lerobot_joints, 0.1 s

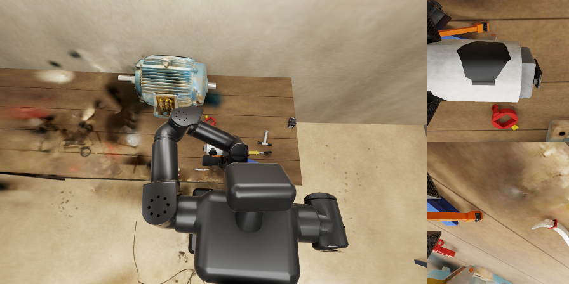R joints 9 -32 60 -104 95 22 17, 272 28 61, 68 50 -54, 25 53 81, 37. L joints -82 12 -114 -111 -53 -67 -86, 308 47 173, 50 11 -86, 87 1 50, 64. Camera 50 92 1179, 29 2 -96, 8 -100 0
{"right_j1.pos": 9.5, "right_j2.pos": -31.7, "right_j3.pos": 59.9, "right_j4.pos": -103.8, "right_j5.pos": 94.9, "right_j6.pos": 21.6, "right_j7.pos": 16.7, "right_grip.pos": 36, "left_j1.pos": -82.0, "left_j2.pos": 11.9, "left_j3.pos": -113.9, "left_j4.pos": -111.4, "left_j5.pos": -53.1, "left_j6.pos": -66.7, "left_j7.pos": -86.1, "left_grip.pos": 62}

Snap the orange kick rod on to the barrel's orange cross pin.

{"right_j1.pos": 9.3, "right_j2.pos": -31.6, "right_j3.pos": 59.7, "right_j4.pos": -103.6, "right_j5.pos": 94.8, "right_j6.pos": 21.5, "right_j7.pos": 16.6, "right_grip.pos": 36, "left_j1.pos": -82.0, "left_j2.pos": 11.9, "left_j3.pos": -113.9, "left_j4.pos": -111.4, "left_j5.pos": -53.1, "left_j6.pos": -66.7, "left_j7.pos": -86.1, "left_grip.pos": 23}
